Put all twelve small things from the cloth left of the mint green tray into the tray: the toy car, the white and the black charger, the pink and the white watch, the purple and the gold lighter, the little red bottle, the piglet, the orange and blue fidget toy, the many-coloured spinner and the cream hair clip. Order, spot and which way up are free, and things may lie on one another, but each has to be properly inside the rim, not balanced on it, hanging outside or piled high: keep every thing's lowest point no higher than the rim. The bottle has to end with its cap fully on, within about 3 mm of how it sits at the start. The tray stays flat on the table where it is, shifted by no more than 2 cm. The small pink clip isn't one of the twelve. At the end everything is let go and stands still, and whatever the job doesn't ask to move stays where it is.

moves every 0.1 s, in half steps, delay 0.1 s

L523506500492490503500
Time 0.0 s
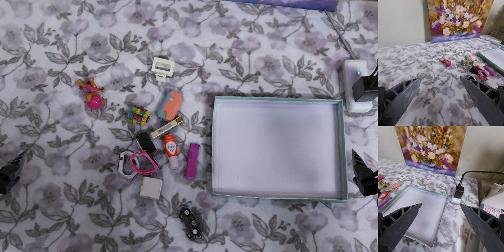C571 R584726320480556580597497526078e621663199 L412731322534559574592497461079e404686198

L548510500482478507500
L568508499481478505500
L570504501483480504500
L571506502481480502500
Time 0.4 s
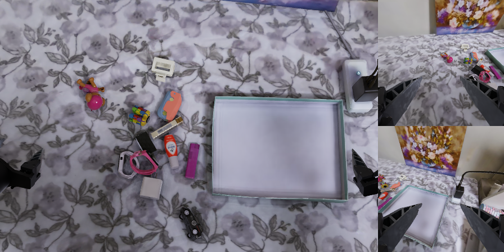C571 R584726320480556580597497526078e621663199 L419734321519570569597497476079e407691199

L571504505483480501500e494524543
L572502507484478500500e465492556
L567512498477478506500
L575514494473476504500e478516591
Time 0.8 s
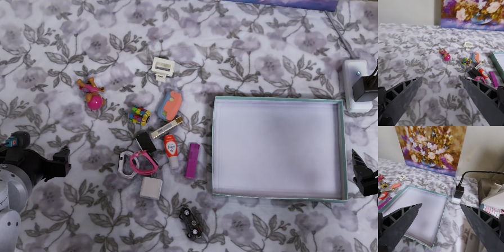C571 R584726320480556580597497526078e621663199 L430735322507577563600496493079e407696207

L580514495471474502500e483520611
L582514494468474502500e484514628
L583514492468474502500e490510638
L579514493468474502500e474468651
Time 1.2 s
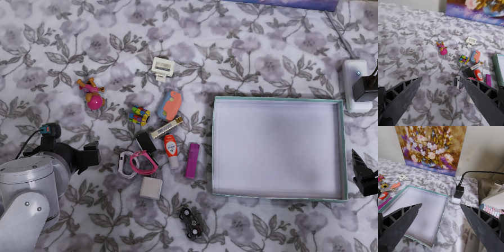C571 R584726320480556580597497526078e621663199 L442738321498587550599496512079e404697224

L571508499474478500500
L549504507481480502500
L544504511483480501500
L543502509484480500500e510428605
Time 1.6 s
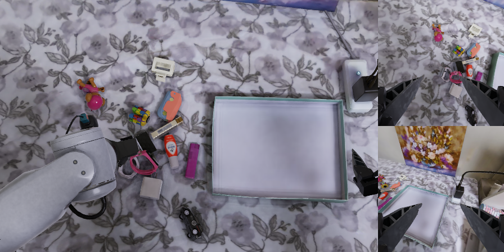C571 R584726320480556580597497526078e621663199 L458742319493595530595497531079e399686252

L537500511487484500500e516446582
L532500511492488499500
L519500508496494498500
L517502502494494499500e510482525
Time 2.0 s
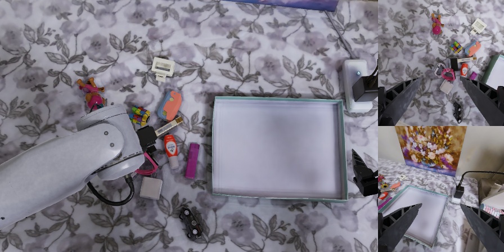C571 R584726320480556580597497526078e621663199 L465742320492597521591499541079e402677268

L517504499493492498500e511478530
L517500505496494498500
L512502503496494498500
L513504500496496498500
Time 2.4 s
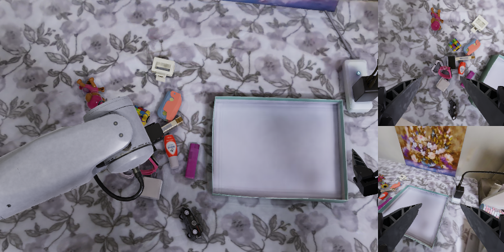C571 R584726320480556580597497526078e621663199 L468743320492598516589499546079e404675272

L513502500496496498500e506476521
L513502500494494499500e506468523
L507500505
L507500502499498498500
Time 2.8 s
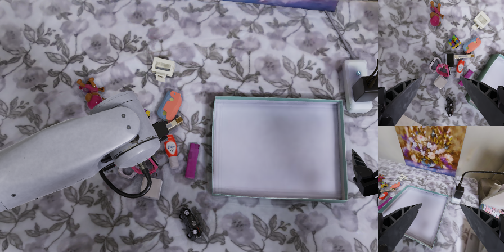C571 R584726320480556580597497526078e621663199 L471744320493599513587500549079e406672275

hold
Le499486506
Le499486506
L495500504
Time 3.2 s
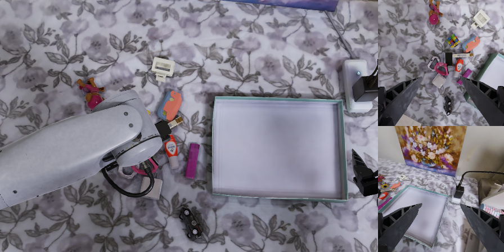C571 R584726320480556580597497526078e621663199 L472744320494599512587500549079e406671276

hold
hold
hold
hold
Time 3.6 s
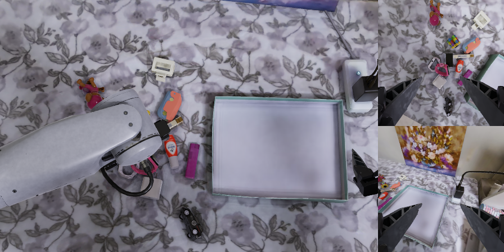C571 R584726320480556580597497526078e621663199 L472744320493599512587500549079e406670276

hold
hold
hold
L508518504500490500460
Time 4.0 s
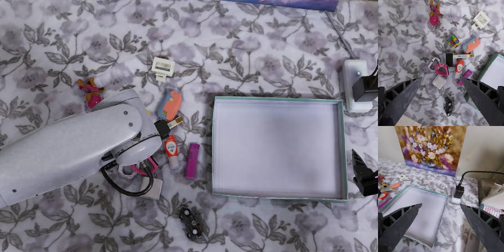C571 R584726320480556580597497526078e621663199 L472744320493599512587500549079e406670277

L515536509500482500460
L512528503498490501465
L511526501498492501484e515490519
L512528506500488500494e517486522
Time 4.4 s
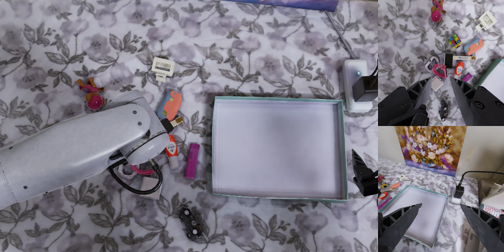C571 R584726320480556580597497526078e621663199 L474749321493599511582500557034e409672279

L508526507501488502500
L505514503500494500500
L506514501498496501500
L508516501498494501500e511492514
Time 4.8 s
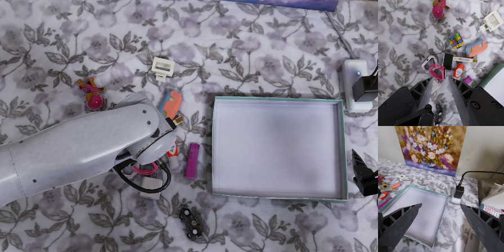C571 R584726320480556580597497526078e621663199 L475753322491599511577500563031e411671282

L508516501500494500500e511488514
L504510505
L504510502500496500500
L506510501500494500500
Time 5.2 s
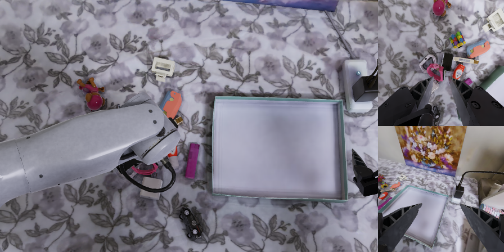C571 R584726320480556580597497526078e621663199 L476756323491599511575500566031e413670283

L507512499
L506510501500498500500
L503506500
Le504492505
